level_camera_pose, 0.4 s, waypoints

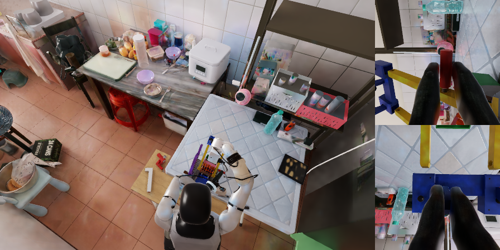R 192 930 506, 20 89 41, -89 -1 46, 6. L 216 1081 419, 68 2 74, -3 100 0, 14. Camera 1199, 1 82 57, 100 -2 0
R548733377520589541411499546006 L554770355568502574497600500014

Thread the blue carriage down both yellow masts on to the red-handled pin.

R548732377520589541411499546000 L554770355568502574497600500026
